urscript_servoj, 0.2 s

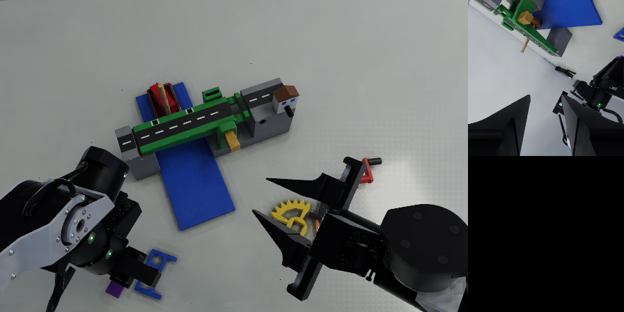R joints 45 52 22 10 3 -26, 238 -71 205, 70 62 -34, -71 57 -43, 41. L joints -28 98 56 -51 5 9, 227 149 53, -8 -5 -100, 60 79 -9, 23. Camera 109 2 636, 41 -9 -91, -22 -98 0
servoj([0.7872, 0.9034, 0.3905, 0.1698, 0.0580, -0.4593]) # right
rq_move(137) # right
servoj([-0.4937, 1.7065, 0.9852, -0.8961, 0.0903, 0.1502]) # left
rq_move(189) # left

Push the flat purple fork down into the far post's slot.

servoj([0.7755, 0.9759, 0.3932, 0.2231, 0.0509, -0.4668]) # right
rq_move(133) # right
servoj([-0.4670, 1.7955, 1.1515, -1.0308, 0.1918, 0.0699]) # left
rq_move(255) # left
